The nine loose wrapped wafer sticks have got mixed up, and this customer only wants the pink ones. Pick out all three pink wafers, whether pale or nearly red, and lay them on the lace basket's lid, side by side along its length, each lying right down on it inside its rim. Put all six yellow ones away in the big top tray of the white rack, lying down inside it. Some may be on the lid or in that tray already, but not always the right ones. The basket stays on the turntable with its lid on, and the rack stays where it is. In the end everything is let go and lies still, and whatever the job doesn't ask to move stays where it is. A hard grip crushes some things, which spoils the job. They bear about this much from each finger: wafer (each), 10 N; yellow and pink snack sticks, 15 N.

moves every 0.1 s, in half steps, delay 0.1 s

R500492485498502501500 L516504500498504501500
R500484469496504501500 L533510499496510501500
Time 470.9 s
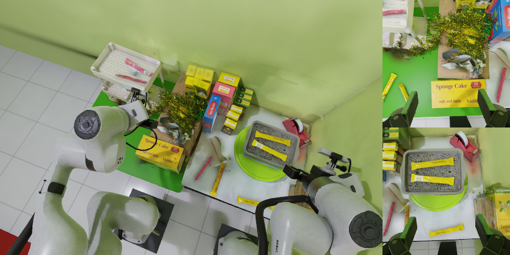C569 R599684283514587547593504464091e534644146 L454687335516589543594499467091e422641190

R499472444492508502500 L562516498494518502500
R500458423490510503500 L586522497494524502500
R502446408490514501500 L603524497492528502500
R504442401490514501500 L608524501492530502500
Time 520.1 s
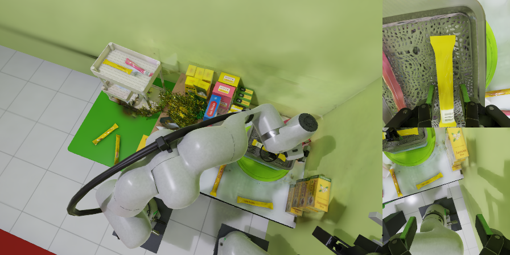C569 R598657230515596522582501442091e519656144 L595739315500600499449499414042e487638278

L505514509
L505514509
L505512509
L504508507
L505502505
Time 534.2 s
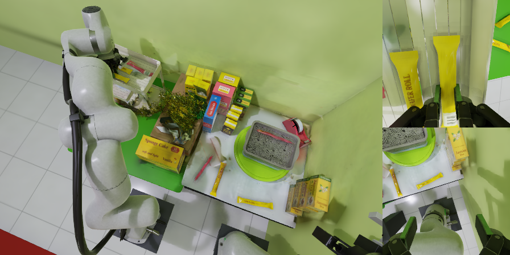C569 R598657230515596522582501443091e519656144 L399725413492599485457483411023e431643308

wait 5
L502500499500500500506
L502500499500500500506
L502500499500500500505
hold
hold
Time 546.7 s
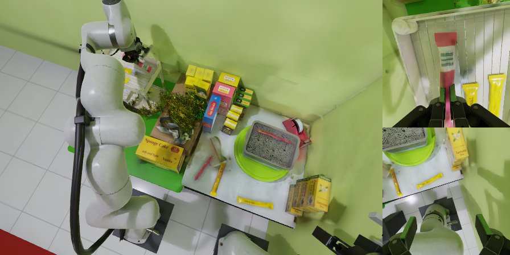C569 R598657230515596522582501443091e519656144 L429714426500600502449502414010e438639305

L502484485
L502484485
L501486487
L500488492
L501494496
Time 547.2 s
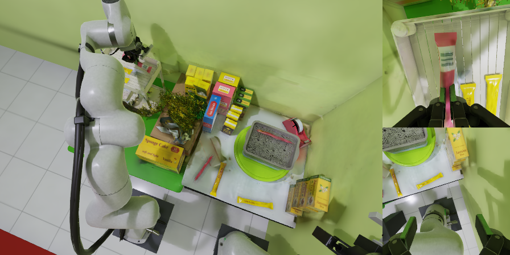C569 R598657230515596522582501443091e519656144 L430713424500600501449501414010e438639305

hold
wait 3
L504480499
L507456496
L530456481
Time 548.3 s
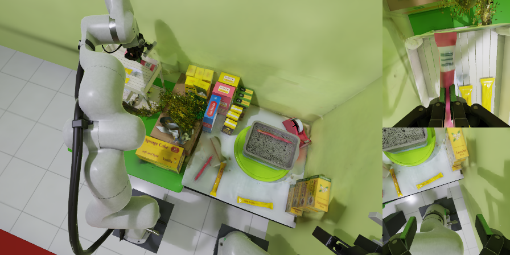C569 R598657230515596522582501443091e519656144 L437706421501600500449500414010e439635301

L584504437
L581504440
L579504441
L577506441504496501500
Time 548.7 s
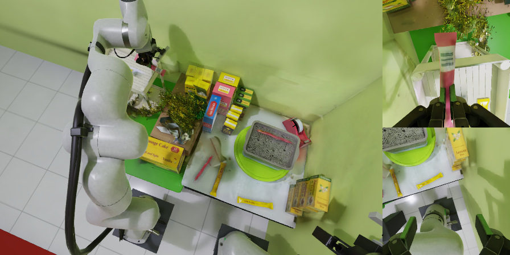C569 R598657230515596522582501443091e519656144 L450706413500600498450498414010e443631295

L577506441504496501500
L578506443506496500500
L578508443506496500500
L578508443506496500500
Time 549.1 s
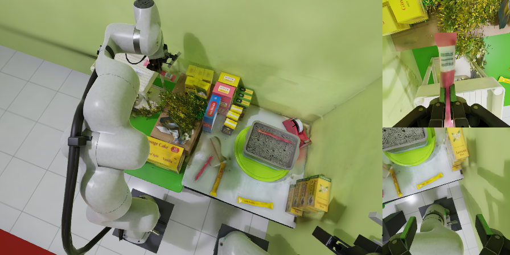C569 R598657230515596522582501443091e519656144 L463706405500600498451498413010e445627289

L578508445506496500500
L576508446506496500500
L577510448506494500500
L577512448506494498500
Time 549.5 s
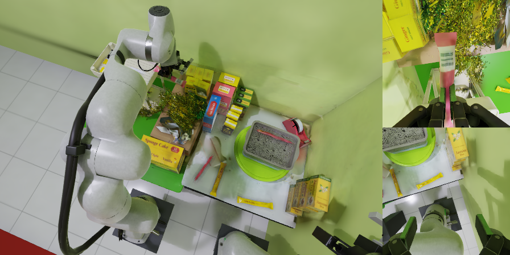C569 R598657230515596522582501443091e519656144 L475706397499600497451497413010e447624284

L577512450506496498500
L577512450506496498500
L577512450506496498500
L578514452508494498500
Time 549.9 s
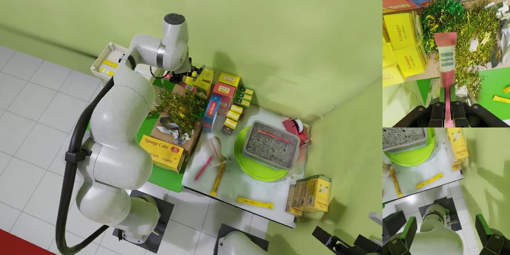C569 R598657230515596522582501443091e519656144 L488708389499600497452497412010e449622280

L576514452508494498500
L576516452506496498500
L576516452506496498500
L576514452506496498500
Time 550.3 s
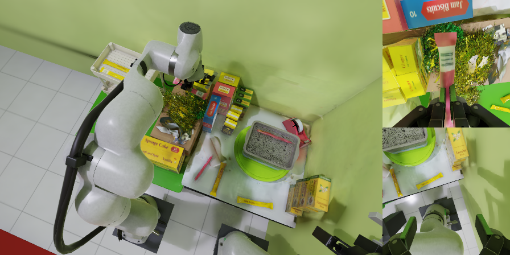C569 R598657230515596522582501443091e519656144 L500709382499600497453497412010e451621277

L579514454506494498500
L579514454506494498500
L579514456508494498500
L577516456507496496500
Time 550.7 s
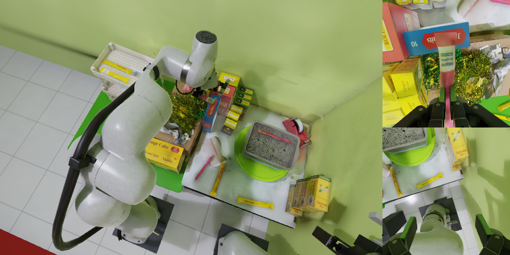C569 R598657230515596522582501443091e519656144 L512711374498600497455497411010e453621275

L577516456505496496500
L577514456505496496500
L579514456505494496500
L582516457505494496500
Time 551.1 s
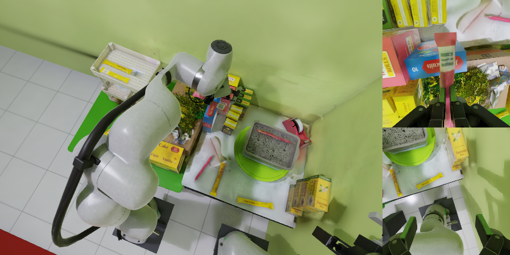C569 R598657230515596522582501443091e519656144 L524712366498600498455497411010e455621273

L582518459505494496500
L585520462505496496500
L586524464503496497500
L588524465503496497500
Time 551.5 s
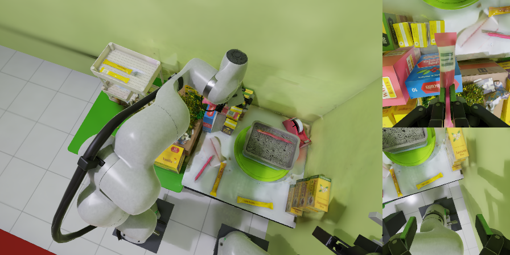C569 R598657230515596522582501443091e519656144 L535713358498600499456498410010e458621272

L590524467503494497500
L595522470503494495500
L598520471503494495500
L600520471503494495500
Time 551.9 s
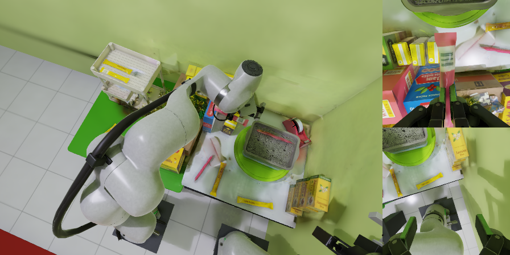C569 R598657230515596522582501443091e519656144 L547716350498600499457498409010e461622273

L600520471501496496500
L602520470501496496500
L602520470501496496500
L602520470501494496500
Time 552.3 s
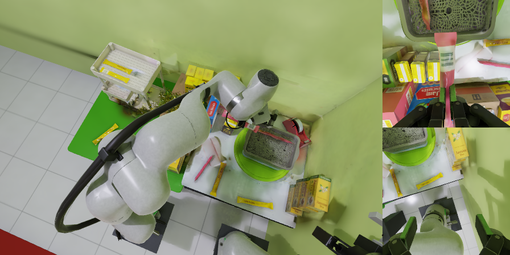C569 R598657230515596522582501443091e519656144 L559717343498600500458499409010e466624274

L601520468501494496500
L601520468501494498500
L601520466
L600520464
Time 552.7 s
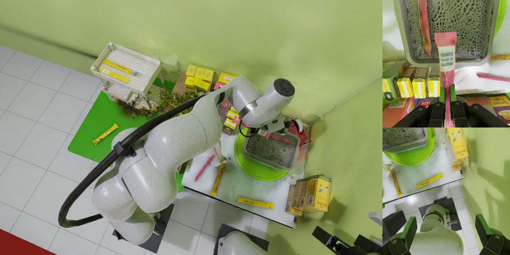C569 R598657230515596522582501443091e519656144 L571719336499600501460500409010e471627276

L600522462
L598522463498494499500
L598522463498494499500
L596528463498494501500
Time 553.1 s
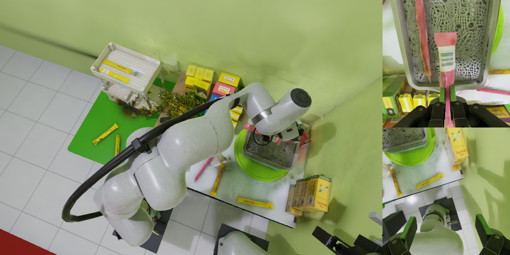C569 R598657230515596522582501443091e519656144 L584721329500600501460501408010e478631277

L592536464
L571532479
L555546487
L539554498
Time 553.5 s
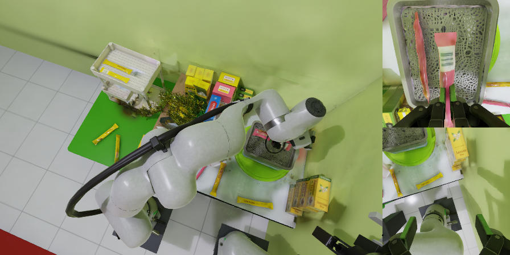C569 R598657230515596522582501443091e519656144 L594724323499600501461501408010e485637278

L531558500
L525556501
L526550503
L524540504
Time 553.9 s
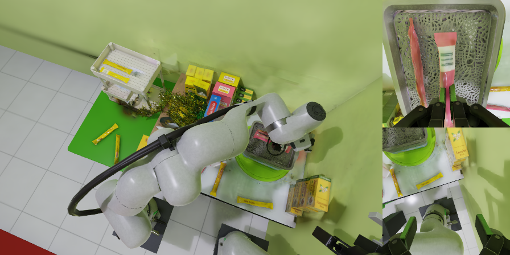C569 R598657230515596522582501443091e519656144 L596730322497600500462499408010e488640280

L522534506
L521532507
L520530505
L518532505
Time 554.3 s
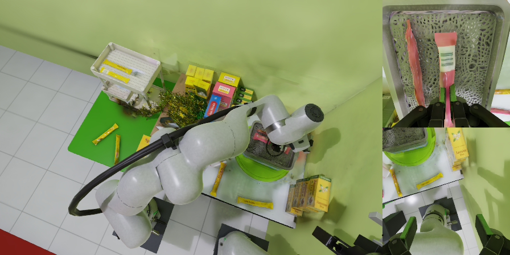C569 R598657230515596522582501443091e519656144 L597734322497600500462499408010e489641281

L518532505
L518532503
L516528504
L516522504
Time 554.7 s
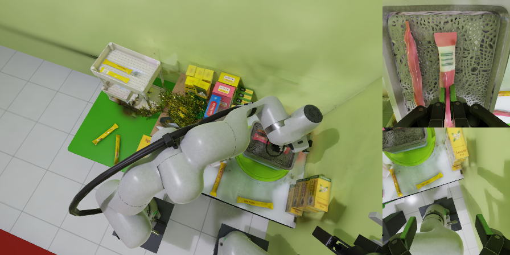C569 R598657230515596522582501443091e519656144 L597736322498600500462499408010e489642281

L514518505
L514516505
L514516505
L514516505
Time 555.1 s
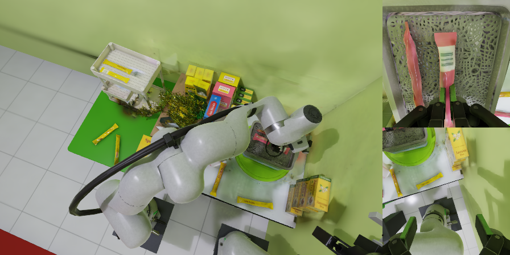C569 R598657230515596522582501443091e519656144 L597737322498600500462499408010e490643281

L511514503
L506512500
L502506499
hold
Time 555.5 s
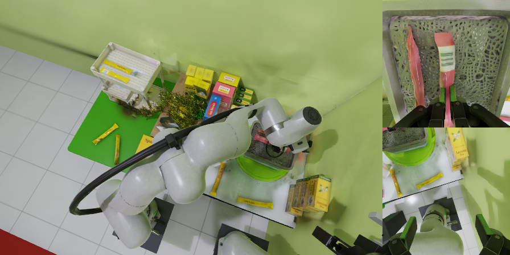C569 R598657230515596522582501443091e519656144 L599739322499600501462501407010e491643281

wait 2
L498496499
L499496498
L499496498
L499496498
L499496498
L499496498
L499496498
L498496499
L498496499
hold
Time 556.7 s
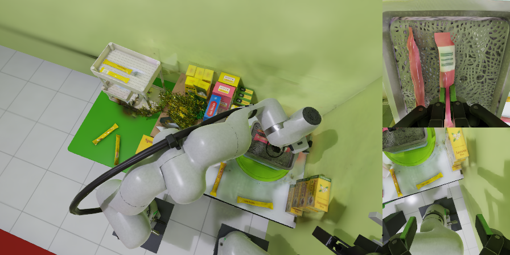C569 R598657230515596522582501443091e519656144 L599739322499600501463501407010e491643281

hold
hold
hold
L496502499
L496502499498502501515
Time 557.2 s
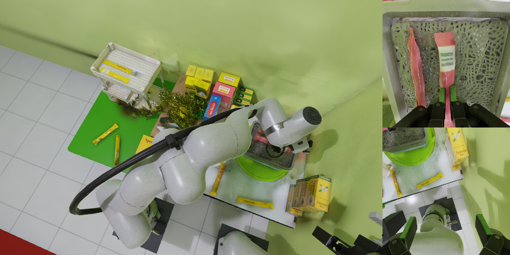C569 R598657230515596522582501443091e519656144 L599738322500600501463501407010e491643281

L496504499498502501515
L496474499498502501513
L496446499
L493416483
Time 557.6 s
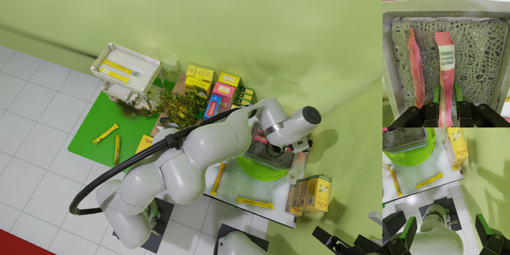C569 R598657230515596522582501443091e519656144 L599738322500600500463500407025e490643281

L492394469
L487418444500500500519
L483452422500498500519
L477492409501494502517
